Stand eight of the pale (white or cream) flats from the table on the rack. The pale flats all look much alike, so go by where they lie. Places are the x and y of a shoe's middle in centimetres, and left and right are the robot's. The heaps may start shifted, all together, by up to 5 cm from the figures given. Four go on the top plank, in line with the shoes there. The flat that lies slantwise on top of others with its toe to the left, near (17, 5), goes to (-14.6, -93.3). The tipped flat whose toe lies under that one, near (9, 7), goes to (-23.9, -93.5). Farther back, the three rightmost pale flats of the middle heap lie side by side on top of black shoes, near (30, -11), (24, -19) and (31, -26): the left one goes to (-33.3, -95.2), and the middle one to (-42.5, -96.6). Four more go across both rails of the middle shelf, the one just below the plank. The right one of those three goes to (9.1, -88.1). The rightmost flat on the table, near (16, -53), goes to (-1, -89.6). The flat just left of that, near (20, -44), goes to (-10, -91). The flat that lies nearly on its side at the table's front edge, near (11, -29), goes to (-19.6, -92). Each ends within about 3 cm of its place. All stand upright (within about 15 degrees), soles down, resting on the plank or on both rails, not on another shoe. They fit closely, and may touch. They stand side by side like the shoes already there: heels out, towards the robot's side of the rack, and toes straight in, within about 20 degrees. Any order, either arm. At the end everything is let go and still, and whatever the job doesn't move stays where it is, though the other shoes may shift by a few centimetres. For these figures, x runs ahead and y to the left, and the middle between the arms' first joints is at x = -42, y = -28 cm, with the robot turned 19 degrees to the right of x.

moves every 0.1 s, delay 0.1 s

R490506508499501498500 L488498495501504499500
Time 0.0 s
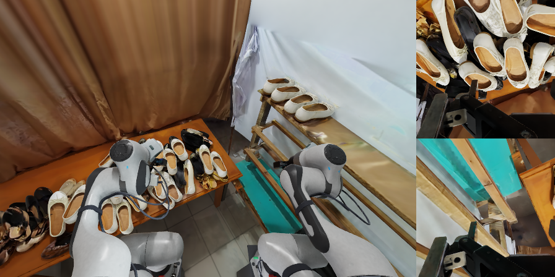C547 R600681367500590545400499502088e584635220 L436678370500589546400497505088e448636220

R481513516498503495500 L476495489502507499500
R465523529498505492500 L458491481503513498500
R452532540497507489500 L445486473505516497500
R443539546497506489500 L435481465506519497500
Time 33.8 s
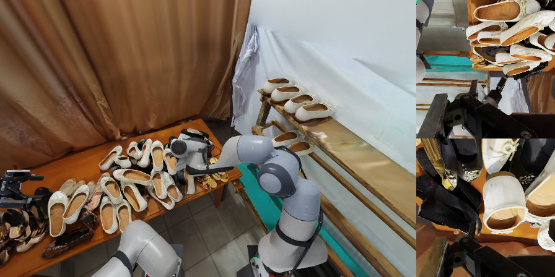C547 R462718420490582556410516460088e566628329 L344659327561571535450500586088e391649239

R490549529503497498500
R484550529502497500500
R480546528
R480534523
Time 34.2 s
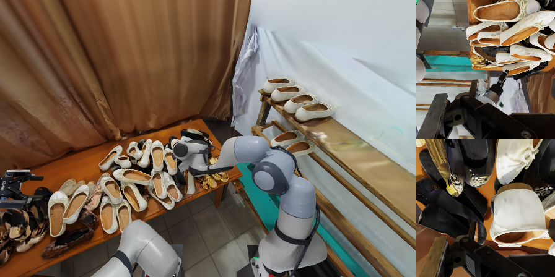C547 R465729425492582556411520459088e564632333 L344659327561571535450500586088e391649239

R481523519
R482513514502500502500
R484508511503500502500
R485507509503500501460
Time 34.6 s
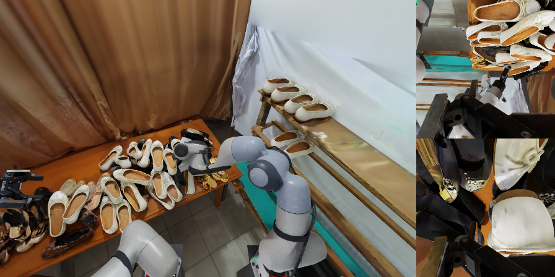C547 R464734428491583556411519458088e563637337 L344659327561571535450500586088e391649239

R486509509503500501460
R487510509502500501460
R489510510502501501460
R490510510502501501460
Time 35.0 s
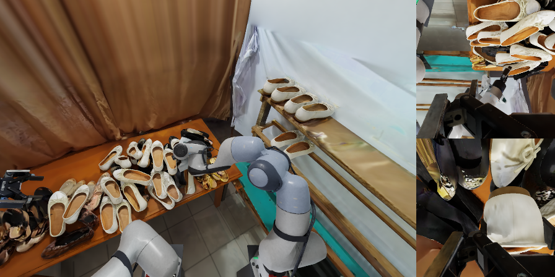C547 R462734428491582556411519458065e562637337 L344659327561571535450500586088e391649239

R490511510502501501460
R490500510502501501460
R490488509
R492467507
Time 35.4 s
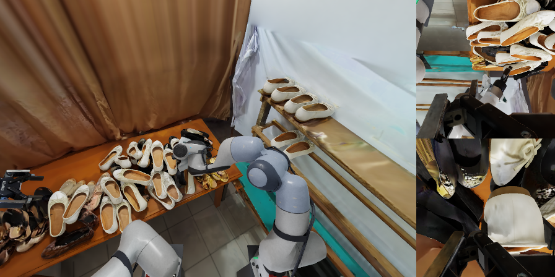C547 R462734429491582557411519458063e562637337 L344659327561571535450500586088e391649239

R494448505
R497442501
R501440498
R505457495
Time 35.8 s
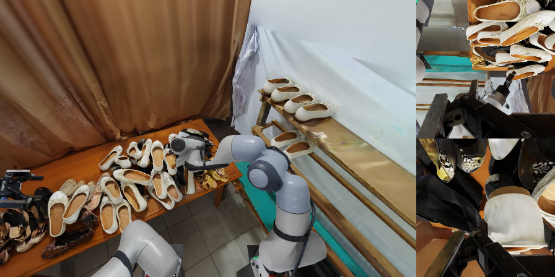C547 R459723431489581558410517459063e562636336 L344659327561571535450500586088e391649239

R506475494
R506489494
R506497494
R506498494
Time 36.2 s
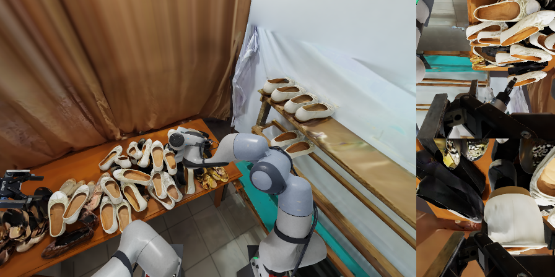C547 R459715432490580559410518460063e562633333 L344659327561571535450500586088e391649239

R505498494
R505497494
R504497495
R503497496
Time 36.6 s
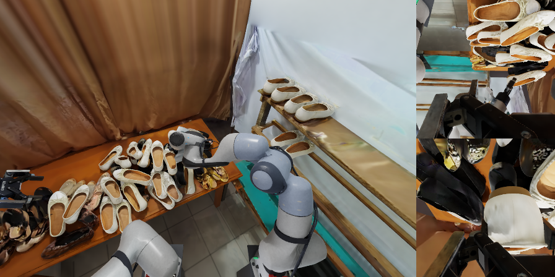C547 R459715431490581557411518459063e563633333 L344659327561571535450500586088e391649239

R503498497
R502498498
hold
hold
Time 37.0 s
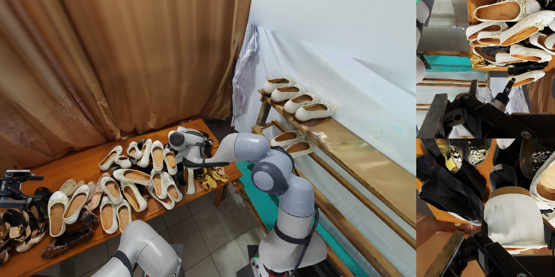C547 R460714430491581557411519459063e563632332 L344659327561571535450500586088e391649239

hold
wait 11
R509491496501506500490
R519482491503512500490
R537467483505521500490
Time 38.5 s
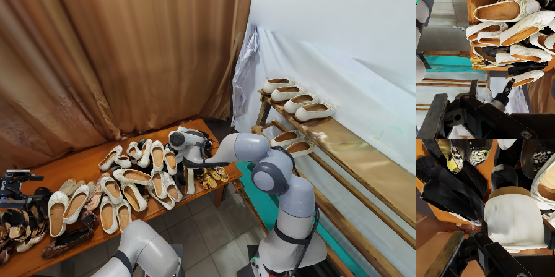C547 R461714430492581557410519461063e564631331 L344659327561571535450500586088e391649239

R550455475507528500490
R562446470509533499490
R570443467510536499490
R573445468510538499490
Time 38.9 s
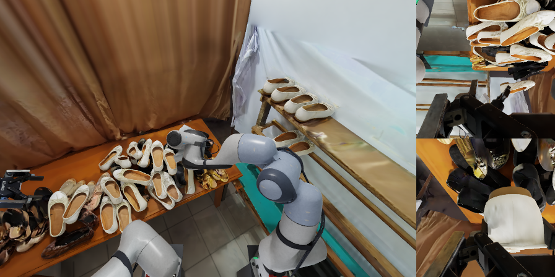C547 R473702425508579561403519488063e565624321 L344659327561571535450500586088e391649239

R573448470510538499490
R572454474510538499490
R570459477510537500490
R569466482510537500490
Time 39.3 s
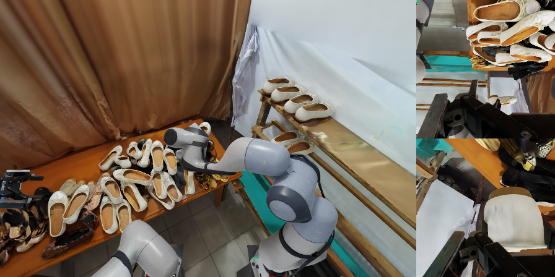C547 R495687416533574559406520528063e567616307 L344659327561571535450500586088e391649239

R568471485510536500490
R570478490510536500490
R570482495509536500490
R575486503509534501490
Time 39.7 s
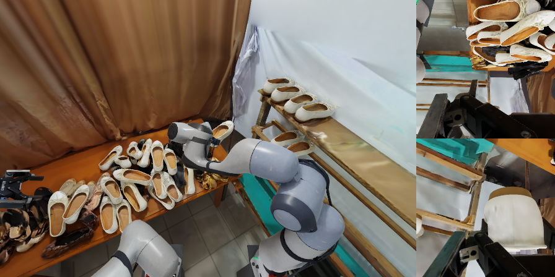C547 R517679412555568548425516564063e568614301 L344659327561571535450500586088e391649239

R579489510508532501490
R582492518507526501490
R583494523506521501490
R581497528504514501490
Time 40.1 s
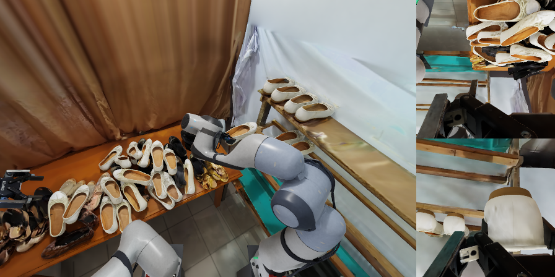C547 R542676415568565532449511585063e571613302 L344659327561571535450500586088e391649239

R578499530503509501490
R574502534503503501490
R573503535
R572502536501497498490
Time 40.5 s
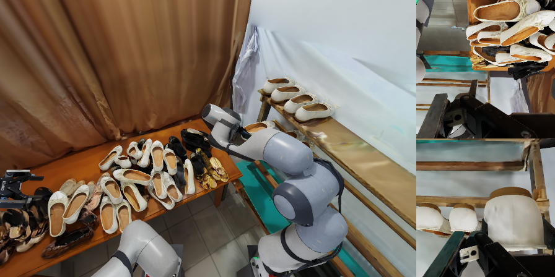C547 R567677424570567525461508592063e575613303 L344659327561571535450500586088e391649239

R571501536501496497490
R562500533501496496490
R554500531501495496490
R543503527501495496490
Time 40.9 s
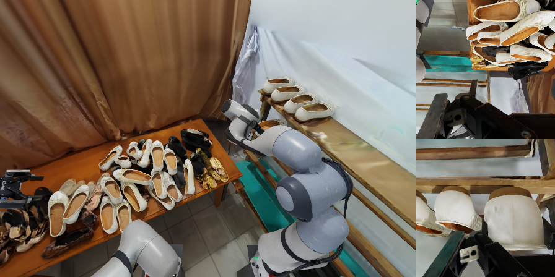C547 R588678433570568524462507592063e579613304 L344659327561571535450500586088e391649239

R536506526501495496490
R524513521500495495490
R515520517500495495490
R507522514499495496490
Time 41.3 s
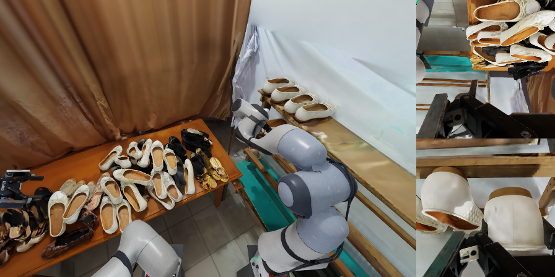C547 R599680436570567525461506592063e581613305 L344659327561571535450500586088e391649239

R502522513500496496490
R501518513501497496490
R501515513502497496490
R501510514502497497490
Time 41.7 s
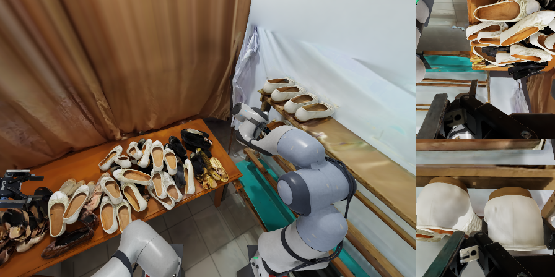C547 R600685436570567524460508591063e581614307 L344659327561571535450500586088e391649239

R501507513502497497490
R501504513502497497490
R501503513502497497490
R501503513502497497490
R501503513502497497490
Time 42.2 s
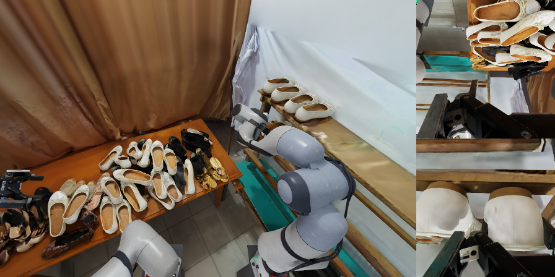C547 R600686437570567524460509591063e581614307 L344659327561571535450500586088e391649239

R501504511502498497490
R501503508
R500502505
R499499503
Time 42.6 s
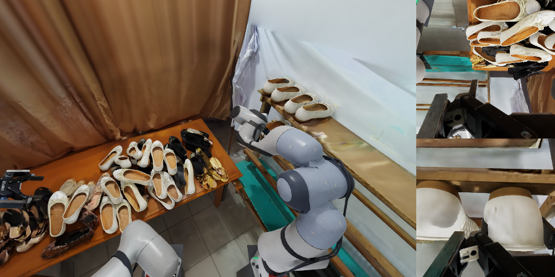C547 R601688439571565527458508591063e582614309 L344659327561571535450500586088e391649239

R499498502
R499498502
R499498502
R499499502
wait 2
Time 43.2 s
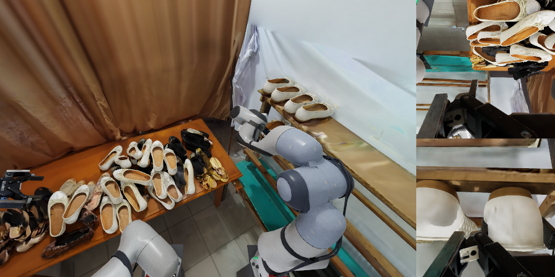C547 R601687440571565527458508591063e582615309 L344659327561571535450500586088e391649239

hold
hold
hold
hold
R500498498500500500517
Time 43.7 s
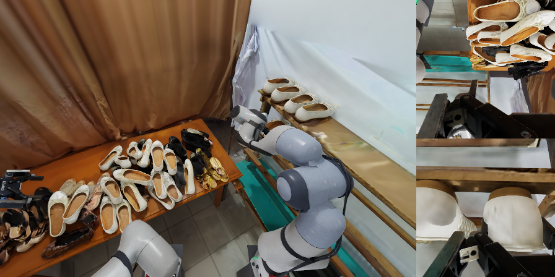C547 R601687440571565527458508591063e582615309 L344659327561571535450500586088e391649239

R500498498500500500517
R500497498500500500517
R500497498500500500512
R488490493
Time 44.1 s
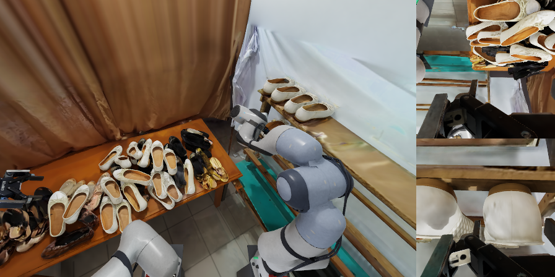C547 R601687441571565528458507591080e582615309 L344659327561571535450500586088e391649239

R477483488
R459473478
R446465468
R433464457498501501508
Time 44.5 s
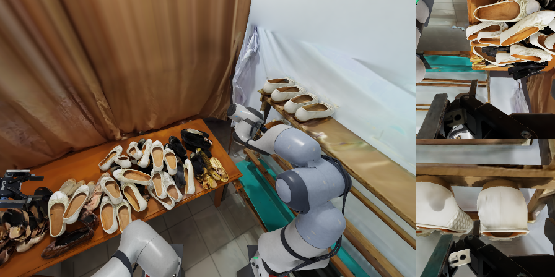C547 R593682440572563529457507590080e580614308 L344659327561571535450500586088e391649239

R425466450498501502508
R420474448497498503507
R419483449496495504500
R419498454494486505500
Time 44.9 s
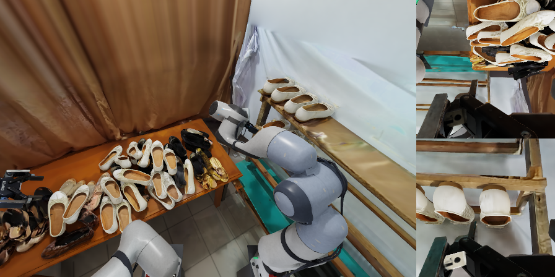C547 R569671430571563531454508589088e575613303 L344659327561571535450500586088e391649239

R420509458493480506500
R425521462491473506500
R430529465490467506500
R436534467489465505500
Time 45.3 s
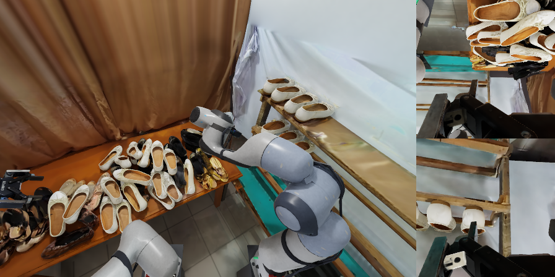C547 R541671421560568543436509576088e573612297 L344659327561571535450500586088e391649239

R440534467490464504500
R441534466490464504500
R440534466490463505500
R439533466490463505500
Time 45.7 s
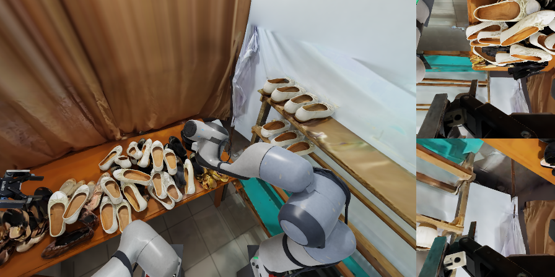C547 R518681416537574556412510545088e572611291 L344659327561571535450500586088e391649239

R438533467490464505500
R438532468490464504500
R437533469491464504500
R435534472490464505500
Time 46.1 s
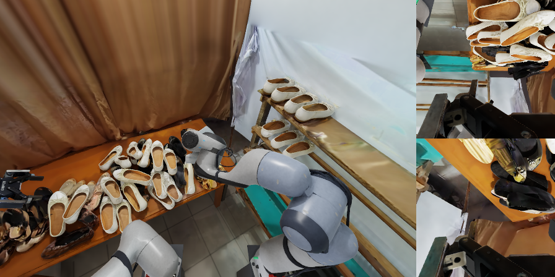C547 R496690408511580559401509507088e572611290 L344659327561571535450500586088e391649239

R432537474490464505500
R430538477489464505500
R429539479489464506500
R427538480489463506500
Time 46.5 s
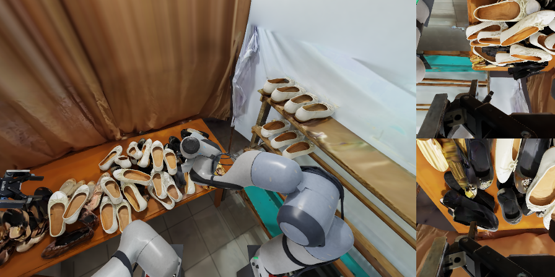C547 R475698400487584552405504468088e570612294 L344659327561571535450500586088e391649239

R425535482490463506500
R424533483490464506500
R422532484490464507500
R421532485490464507500
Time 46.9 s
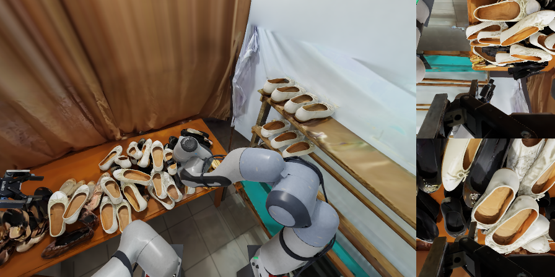C547 R453709393467588534425497434088e565616306 L344659327561571535450500586088e391649239

R421531487490464508500
R424530489489465508500
R426529488489467508500
R438523491489473507500
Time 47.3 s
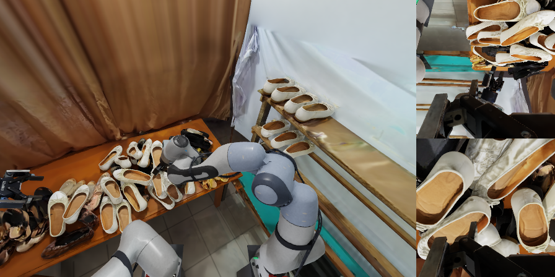C547 R431718387454588513455490411088e558627323 L344659327561571535450500586088e391649239

R447518492490478506500
R465509494492486505500
R478502495495492503500
R489497494496496502500
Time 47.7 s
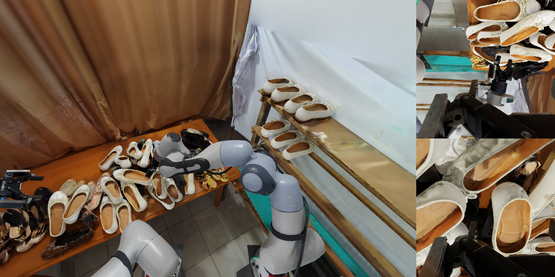C547 R418725386450587497475482405088e553640335 L344659327561571535450500586088e391649239

R495494493497498501500
R498494493497499501500
R499495493497499501500
R500497494
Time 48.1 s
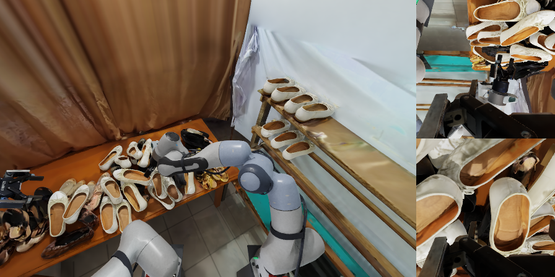C547 R416725385449586495476481405088e552642337 L344659327561571535450500586088e391649239

R501498496
R502498498
R502499499
R502499500
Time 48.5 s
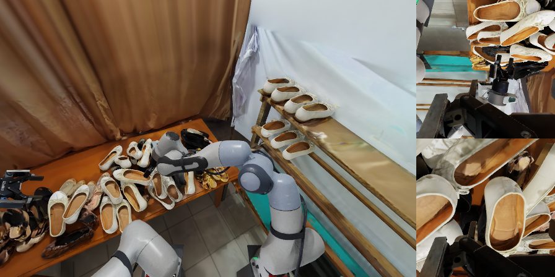C547 R415724384449585493477479405088e551642336 L344659327561571535450500586088e391649239

R502499500
R502499500
R502499500
R502499500
R502499500
R502499500
R502499500
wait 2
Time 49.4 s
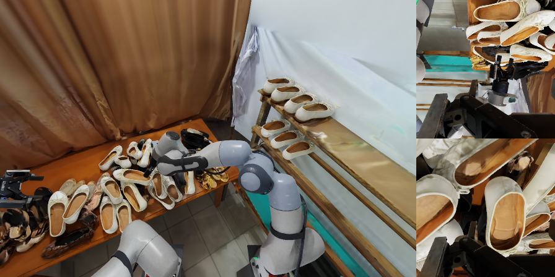C547 R416724384449586493477479405088e552642336 L344659327561571535450500586088e391649239

hold
R501501499
R501501499
R501501499
R501501499
R493514497501500500500
R485527495502500500500
R474542495
R464553496504501501500
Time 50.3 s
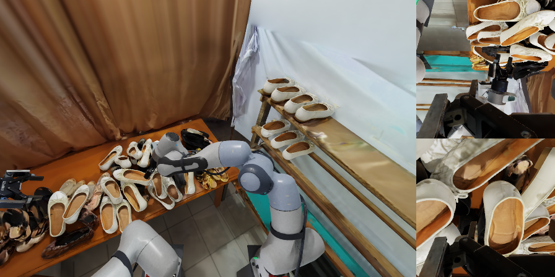C547 R416726383450586493478479405088e551643336 L344659327561571535450500586088e391649239

R461553499504501501500
R462548503503501502500
R469533508503502502500
R475522511502503502500
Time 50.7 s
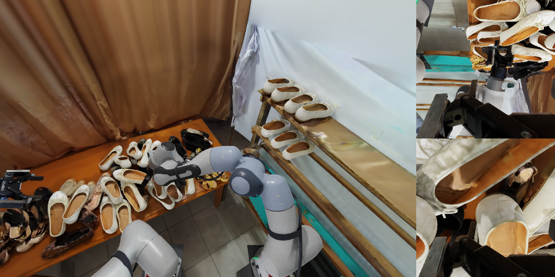C547 R409740379451587493479480404088e544648336 L344659327561571535450500586088e391649239

R482513513503503502500
R485508511503503501500
R486507510503502501460
R486508508503502501460
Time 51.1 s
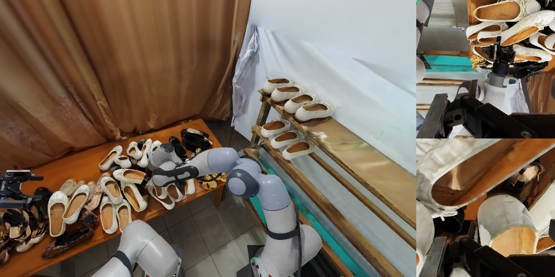C547 R407742380450586493479480404087e542652337 L344659327561571535450500586088e391649239

R486509507502502501460
R487510506502502501460
R487510505502502501460
R489509505501502501460
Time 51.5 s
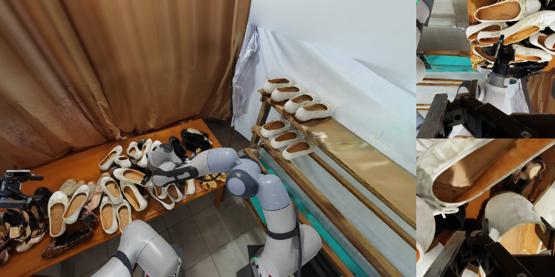C547 R406742380450586494478481404061e541652337 L344659327561571535450500586088e391649239

R492496504501501501460
R494484504500501501460
R495465503
R497446502
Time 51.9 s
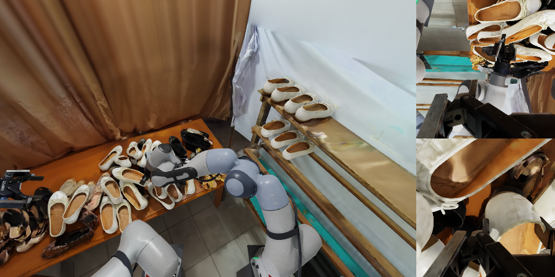C547 R404741381449586496477482404060e540653337 L344659327561571535450500586088e391649239

R499438501
R503435499
R507451497
R508468495
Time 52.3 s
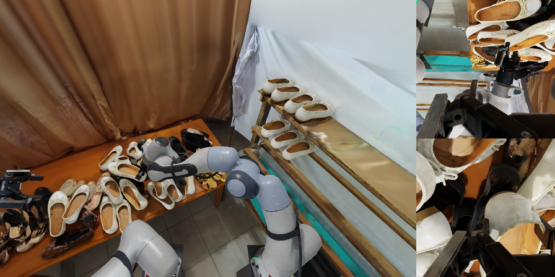C547 R402728383448586497477483404060e540651335 L344659327561571535450500586088e391649239

R508483495
R508490494
R507491495
R507491495
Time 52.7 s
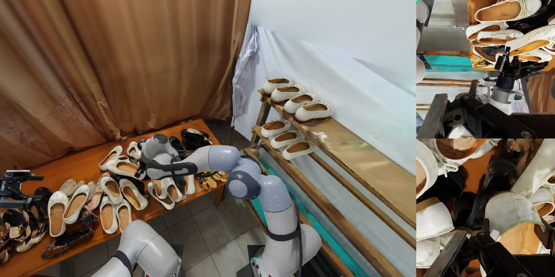C547 R402724383449586497477483404059e541649334 L344659327561571535450500586088e391649239

R507491495
R507491496
R506494497
R505497497
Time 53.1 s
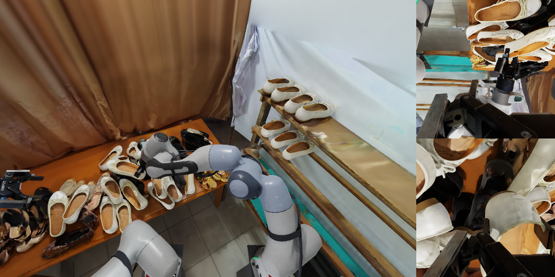C547 R403722382449586496476481405059e542648334 L344659327561571535450500586088e391649239

R503501498
R501502499
R500502500
R498501501
